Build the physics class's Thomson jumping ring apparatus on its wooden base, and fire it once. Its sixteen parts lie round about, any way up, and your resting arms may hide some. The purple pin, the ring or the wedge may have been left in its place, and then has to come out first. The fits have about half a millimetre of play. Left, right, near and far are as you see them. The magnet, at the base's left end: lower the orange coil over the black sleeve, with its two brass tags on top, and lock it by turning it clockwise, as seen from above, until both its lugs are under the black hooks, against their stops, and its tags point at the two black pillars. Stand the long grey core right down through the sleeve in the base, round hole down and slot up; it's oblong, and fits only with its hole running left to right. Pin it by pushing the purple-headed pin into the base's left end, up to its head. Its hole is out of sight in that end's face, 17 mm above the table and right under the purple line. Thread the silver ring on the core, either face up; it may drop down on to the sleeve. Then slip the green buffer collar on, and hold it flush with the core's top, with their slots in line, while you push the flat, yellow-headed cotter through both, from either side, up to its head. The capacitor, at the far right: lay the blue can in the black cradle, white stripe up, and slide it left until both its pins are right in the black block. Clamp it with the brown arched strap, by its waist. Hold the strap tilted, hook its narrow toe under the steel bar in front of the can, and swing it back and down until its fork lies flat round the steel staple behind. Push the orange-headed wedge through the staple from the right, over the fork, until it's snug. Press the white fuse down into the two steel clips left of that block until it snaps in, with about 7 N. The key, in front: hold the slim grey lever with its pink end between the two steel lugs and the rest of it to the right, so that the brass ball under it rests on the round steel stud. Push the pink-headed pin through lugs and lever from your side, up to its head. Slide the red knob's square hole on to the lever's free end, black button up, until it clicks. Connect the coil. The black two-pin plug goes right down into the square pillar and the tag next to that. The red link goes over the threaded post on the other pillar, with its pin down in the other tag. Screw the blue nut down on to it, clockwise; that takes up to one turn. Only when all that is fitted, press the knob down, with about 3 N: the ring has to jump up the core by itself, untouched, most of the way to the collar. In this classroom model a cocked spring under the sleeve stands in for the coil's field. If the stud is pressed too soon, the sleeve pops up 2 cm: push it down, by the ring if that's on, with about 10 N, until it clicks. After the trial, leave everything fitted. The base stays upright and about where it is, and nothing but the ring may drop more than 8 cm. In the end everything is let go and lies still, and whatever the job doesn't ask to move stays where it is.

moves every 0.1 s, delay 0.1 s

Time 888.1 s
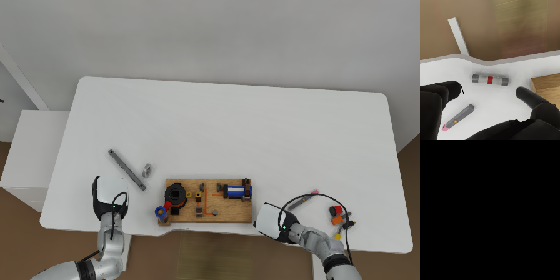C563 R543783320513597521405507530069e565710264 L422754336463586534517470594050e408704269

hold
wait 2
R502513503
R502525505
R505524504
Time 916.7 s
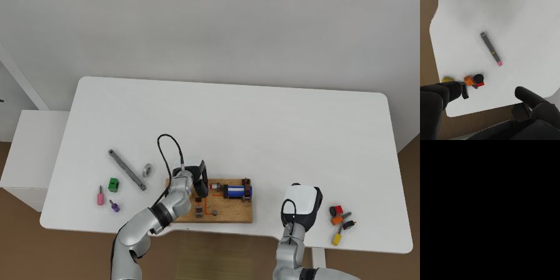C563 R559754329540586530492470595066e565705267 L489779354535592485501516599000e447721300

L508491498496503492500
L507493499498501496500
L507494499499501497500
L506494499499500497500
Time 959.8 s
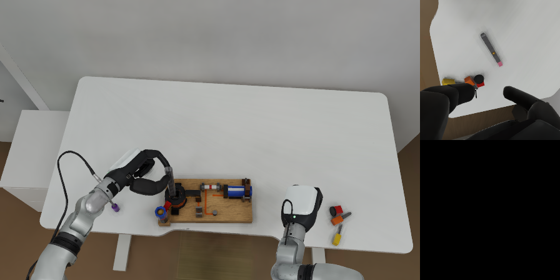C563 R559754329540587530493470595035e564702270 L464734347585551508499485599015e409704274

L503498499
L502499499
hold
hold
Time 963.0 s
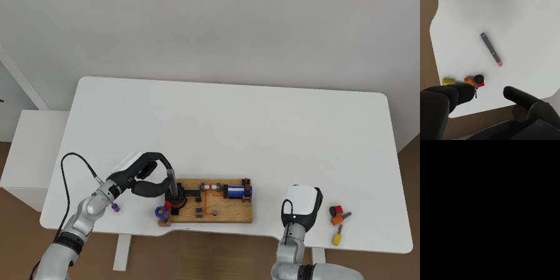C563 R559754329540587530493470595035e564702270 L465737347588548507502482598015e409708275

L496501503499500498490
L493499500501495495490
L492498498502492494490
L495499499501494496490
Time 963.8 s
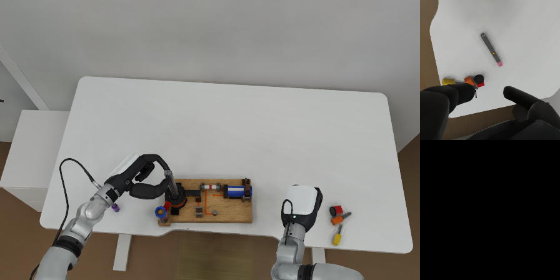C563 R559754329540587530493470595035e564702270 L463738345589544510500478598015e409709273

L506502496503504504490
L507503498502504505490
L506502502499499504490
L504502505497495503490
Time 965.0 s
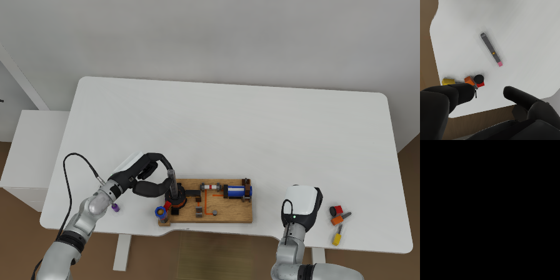C563 R559754329540587530493470595035e564702270 L464741347588548507501484599015e410709276

L500504499
L500506499501500499490
L500505499
L500506498
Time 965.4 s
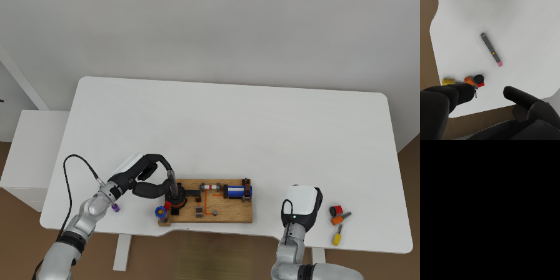C563 R559754329540587530493470595035e564702270 L464742347588547507501483599015e410710276

L500508498501500500490
L500507498
L501507498
L501508498502500500490
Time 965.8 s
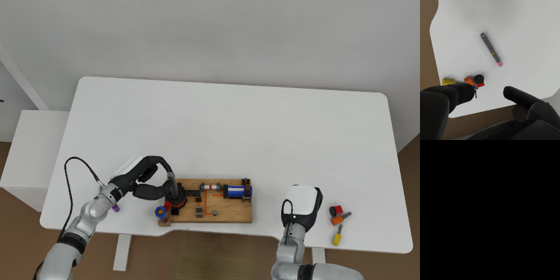C563 R559754329540587530493470595035e564702270 L464744347588547508501482598015e410711276

L500507498
L500507498
L500507498
L500507499
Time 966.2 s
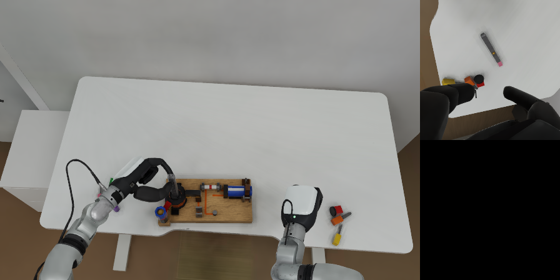C563 R559754329540587530493470595035e564702270 L464746346588547509501480598015e410712276

L500506500500503500490
L501505501499506500490
L498505500499499499490
L497504500500491497490
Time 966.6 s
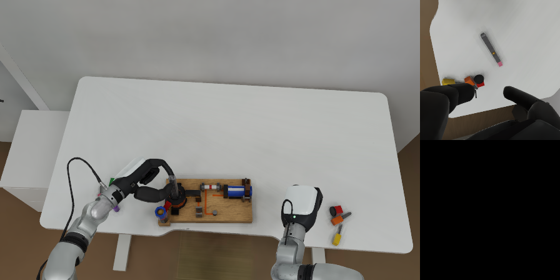C563 R559754329540587530493470595035e564702270 L464748346588546507502480598015e411713277

L499505498501494498490
L500507497501501499490
L500507498501506501490
L502505498501507502490
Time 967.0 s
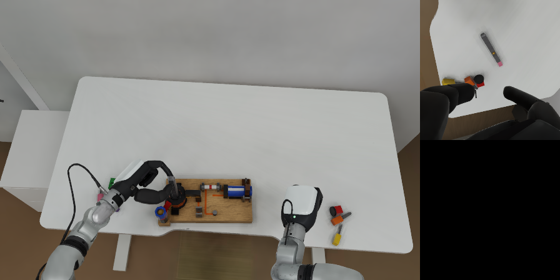C563 R559754329540587530493470595035e564702270 L464749346589546508502479598015e411714276

L501506497500505502490
L500508496499502502490
L500507497
L500510496497501502490
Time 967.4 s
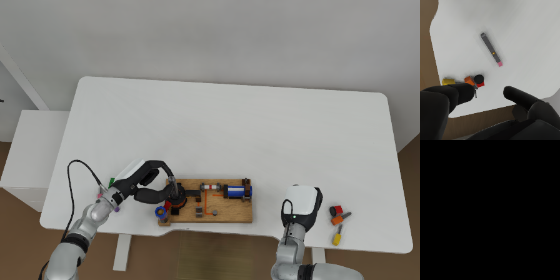C563 R559754329540587530493470595035e564702270 L464749346589546506504478598015e411715277

L498513495496501503490
L499513495496501503490
L499515495496501503490
L499517495497501503490
L499519495497501503490
L500500500500500500490
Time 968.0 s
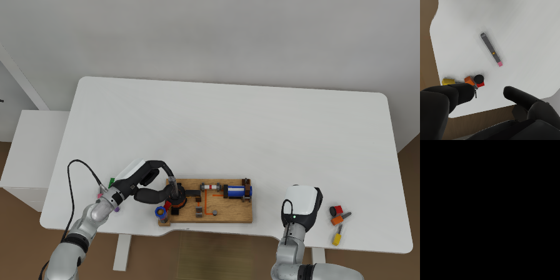C563 R559754329540587530493470595035e564702270 L464749346589546506505477597015e411715278

L500500500500500500490
L500502499
L499502500
L499503499
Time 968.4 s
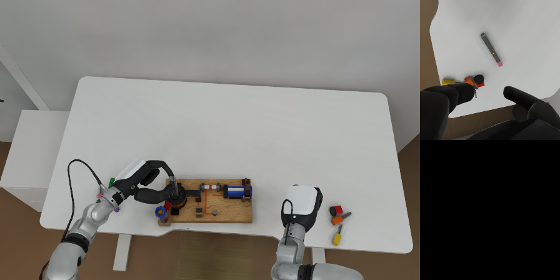C563 R559754329540587530493470595035e564702270 L464749346588546506505477597015e411715278

L498506498
L498508497498500501490
L499508497
L499510497497500502490
L498513496496500502490
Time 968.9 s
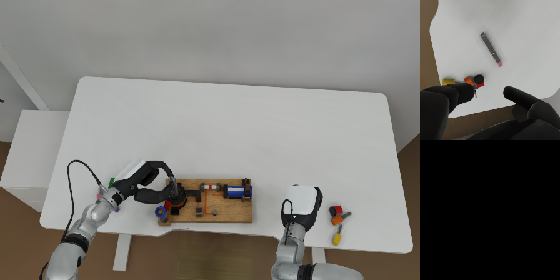C563 R559754329540587530493470595035e564702270 L464749346589546506505476597015e411715278

L498513496496500502490
L497515495495500503490
L497518494495500503490
L497518494495500503490
L497519495495500503490
L497521494494500503490
L497523494494500503490
L497524494494500503490
L497526494494500503490
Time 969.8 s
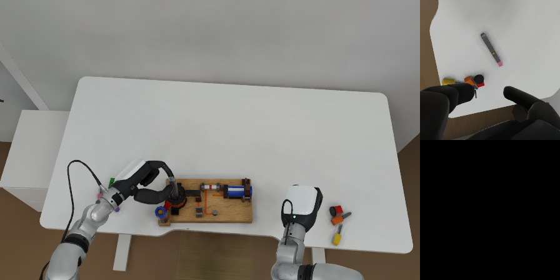C563 R559754329540587530493470595035e564702270 L464749346589545507505475597016e412716278

L497528494494499504490
L500500500500500500490
hold
L499503499
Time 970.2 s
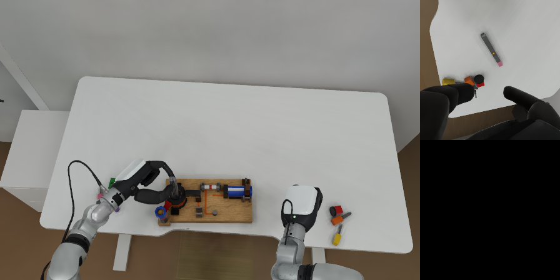C563 R559754329540587530493470595035e564702270 L465749346589545507506474596016e412716278

L498503500
L498504499
L499505502497500501490
L500505505494501501490
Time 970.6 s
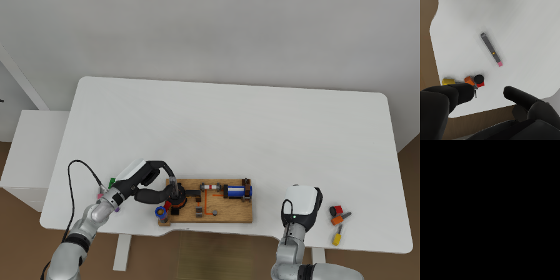C563 R559754329540587530493470595035e564702270 L465749346589545506506474596016e412716278

L496506503496497498490
L500500500500500500490
L500500500500500500490
hold
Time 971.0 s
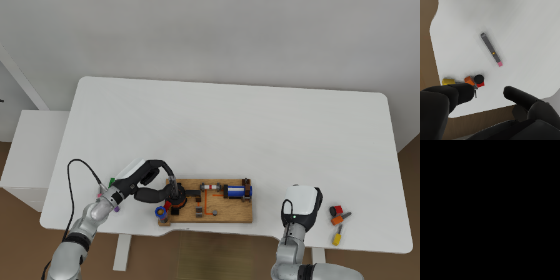C563 R559754329540587530493470595035e564702270 L465750346589545505507476597016e412717279

hold
hold
L499503500
L499506499498500501490
L498508498497500501490
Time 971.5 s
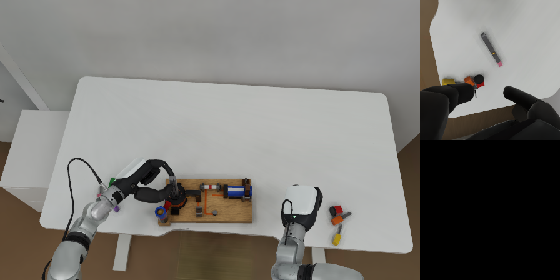C563 R559754329540587530493470595035e564702270 L465750346589545505507476597016e412717279

L498511497496500502490
L498511497497500502490
L498513496496500502490
L498516495495500503490
L498516495495500503490
L498518495495500503490
L498519495495499503490
L498521495495499503490
L498522495495499502490
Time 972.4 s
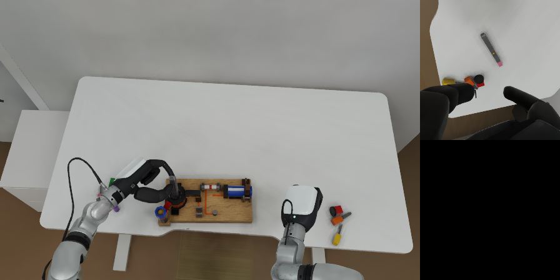C563 R559754329540587530493470595035e564702270 L465750346589545505507476597016e413717279

L498524495495500503490
L500500500500500500490
hold
L500503499
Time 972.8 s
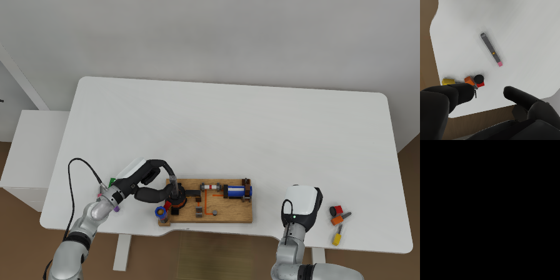C563 R559754329540587530493470595035e564702270 L465750346589545505507475597016e413717279

L499503500
L499503499
L499504500498501501490
L500505501497502501490
L497506500498498498490
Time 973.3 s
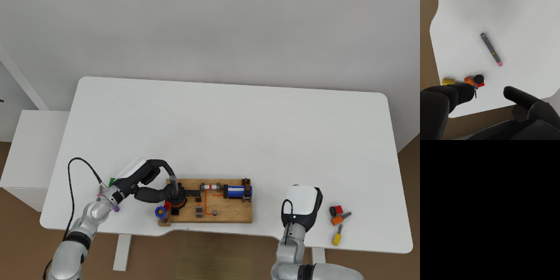C563 R559754329540587530493470595035e564702270 L465750347589545503508476597016e412717279

L494506498500493496490
L495505498500492495490
L498503496503498498490
L501501494506503499490
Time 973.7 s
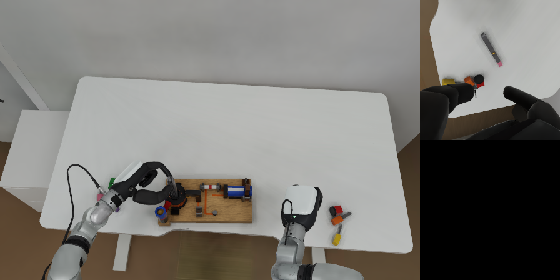C563 R559754329540587530493470595035e564702270 L463752346590542509502476597016e412719278

L501501494506504500490
L503499496505504502490
L507498497504505505490
L507498497503505505490
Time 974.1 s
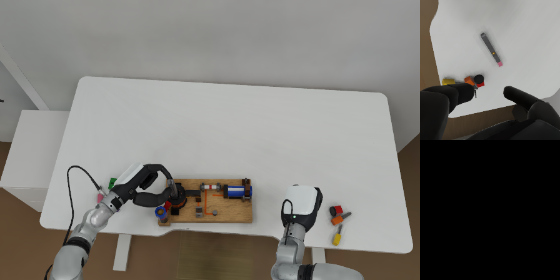C563 R559754329540587530493470595035e564702270 L463753345590544508505472596016e412719278

L506498500500500504490
L506498502497495503490
L507499502496494502490
L503500503496498498490
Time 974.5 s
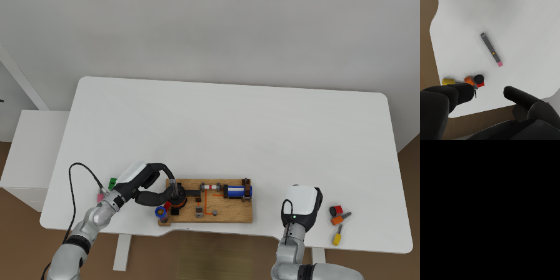C563 R559754329540587530493470595035e564702270 L465753346587549510503475597016e412717278

L499501504496503496490
L498500504497504495490
L498500501498502497490
L499503499
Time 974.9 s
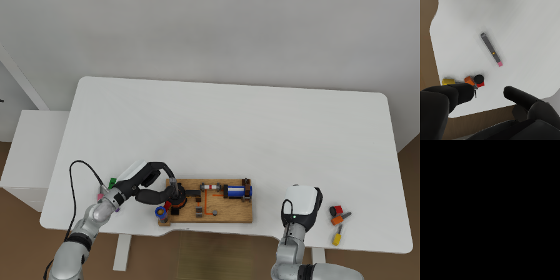C563 R559754329540587530493470595035e564702270 L464754346588546505506479597016e413718279

L500503499498500499490
L499506498
L499509497497500501490
L499509497497500501490
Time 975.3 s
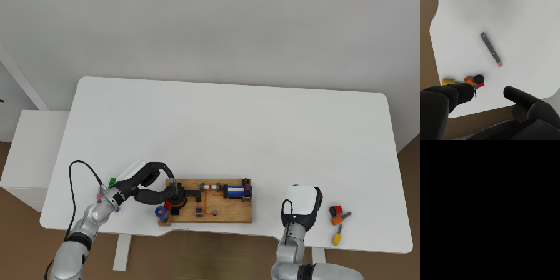C563 R559754329540587530493470595035e564702270 L464754346589546505506478597016e413718279

L500510497497500501490
L499510498497500501490
L499511498497500501490
L499512498497499501490
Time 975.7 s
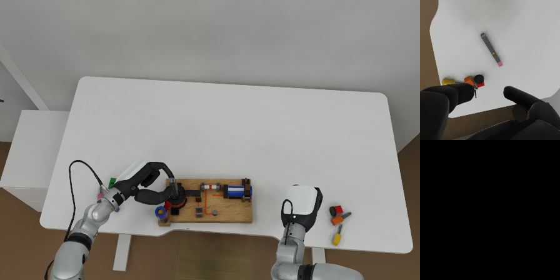C563 R559754329540587530493470595035e564702270 L464754346589546504507478597016e413719279

L499513498497499501490
L500513497497499501490
L499514497496499501490
L499515498496499501490
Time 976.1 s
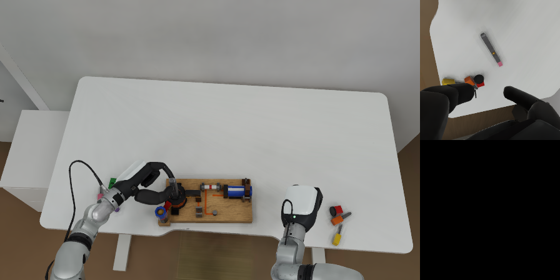C563 R559754329540587530493470595035e564702270 L464754346589545505506478597016e413719279

L500512499497499501490
L500500500500500500490
L500500500
hold
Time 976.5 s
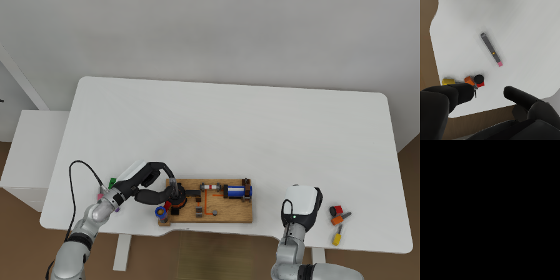C563 R559754329540587530493470595035e564702270 L464754346589545505506477597016e413719279

hold
L499501500500500500530
L499501500500500500530
L500501500500500500516
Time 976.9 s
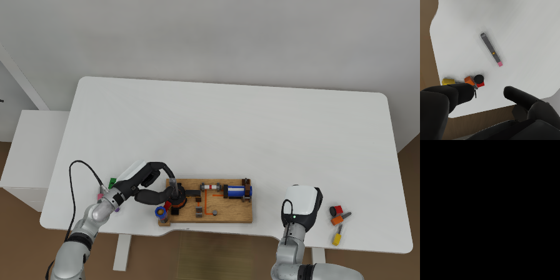C563 R559754329540587530493470595036e564702270 L464755346589546505506478597031e413719279

L502498500501500499506
L502498500
L502498500
L501498499
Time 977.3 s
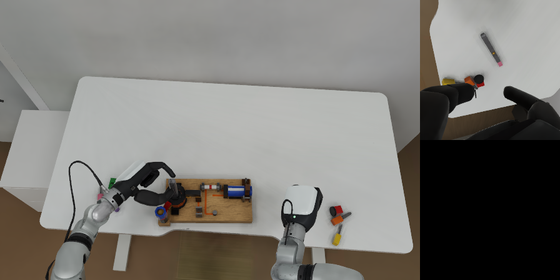C563 R559754329540587530493470595036e564702270 L464755346589546505506478597033e413719279

L501499499
hold
hold
hold
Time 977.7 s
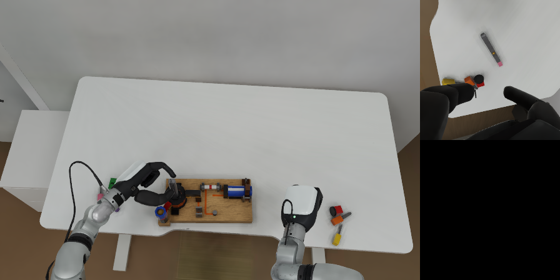C563 R559754329540587530493470595036e564702270 L464754346589545505506478597033e413719279

L494497500
L488494499
L481493501501500503500
L476493505503498506500
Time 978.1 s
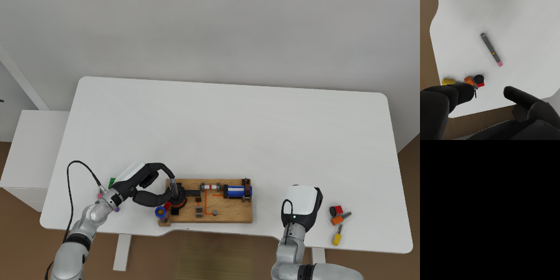C563 R559754329540587530493470595036e564702270 L461754345588546504507478597033e413718279

L479501508505496511525
L484507511508496516525
L488514511508496519513
L488518510507496520505
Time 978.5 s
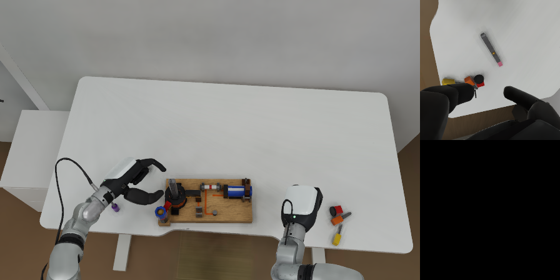C563 R559754329540587530493470595036e564702270 L455754349580559512507470595054e412716278

L487519510507495520500
L487518511508495520500
L487518512508496520500
L486517512508496521500
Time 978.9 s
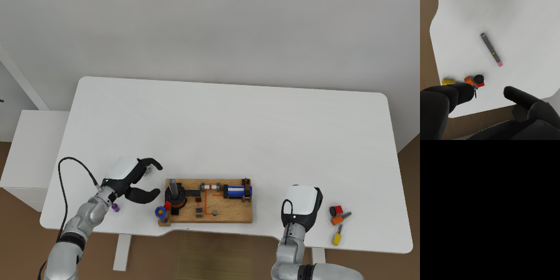C563 R559754329540587530493470595036e564702270 L452760352564574522511463592055e411714278

L485517513509495521500
L486516512509495521500
L486516512509495521500
L486515513509495521500
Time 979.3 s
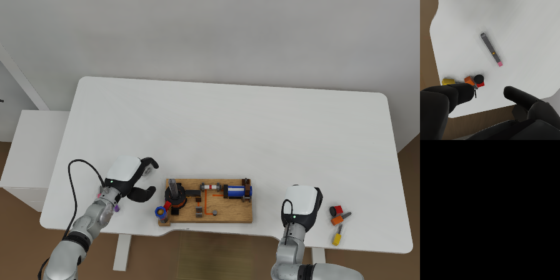C563 R559754329540587530493470595036e564702270 L448766356544583533515457589055e412713279

L486515513509496521500
L484515514510495522500
L483514514510495522500
L483513514510495522500
